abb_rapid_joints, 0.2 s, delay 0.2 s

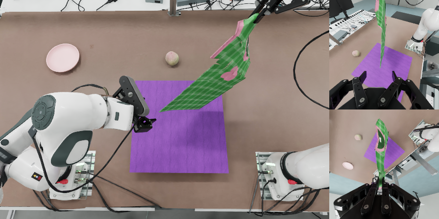R joints 22 -6 5 -71 33 66 96, 315 -179 667, -27 41 -87, -82 -57 -1, 12. L joints -27 -55 -37 -152 -44 135 24, 173 98 395, 28 -53 -80, -89 -47 0, 84. Camera -39 31 1042, 32 2 -95, 0 -100 -2
T_ROB_R: MoveAbsJ [22.4,-5.9,4.7,-71.1,33.3,65.7,95.7], vmax, fine, tool0;
T_ROB_R: g_MoveTo 11.7;
T_ROB_L: MoveAbsJ [-27.1,-54.5,-36.9,-152.3,-43.8,135.3,24.0], vmax, fine, tool0;
T_ROB_L: g_MoveTo 83.9;

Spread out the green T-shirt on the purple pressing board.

T_ROB_R: MoveAbsJ [22.4,-5.9,4.7,-71.1,33.3,65.6,95.7], vmax, fine, tool0;
T_ROB_R: g_MoveTo 0.2;
T_ROB_L: MoveAbsJ [-27.3,-45.4,-37.3,-151.4,-46.3,142.4,31.4], vmax, fine, tool0;
T_ROB_L: g_MoveTo 83.2;
